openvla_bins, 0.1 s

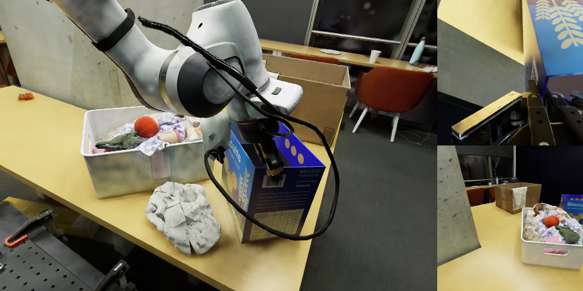R 120 62 553, 36 76 54, -15 -52 84, 5. Camera 542, 7 -85 -51

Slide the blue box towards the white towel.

126 130 125 128 129 128 0
